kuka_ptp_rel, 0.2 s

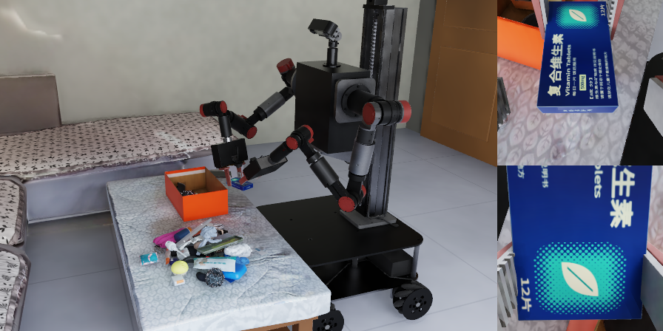R joints 150 -101 -115 -65 37 117 -71, 375 -48 141, -9 26 -96, 92 39 2, 50. L joints -91 -101 140 -130 -9 93 15, 342 31 176, 28 -69 -67, -92 -38 1, 70. Camera 943 1677 869, -32 -88 -34, -94 34 0

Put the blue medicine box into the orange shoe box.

R: PTP_REL {A1 -0.11, A2 -0.12, A3 0.32, A4 -0.01, A5 -0.43, A6 0.10, A7 -0.16}
R: GRIP(46.5)
L: PTP_REL {A1 -0.25, A2 -0.17, A3 0.24, A4 -0.44, A5 0.09, A6 0.67, A7 -0.37}
L: GRIP(69.9)
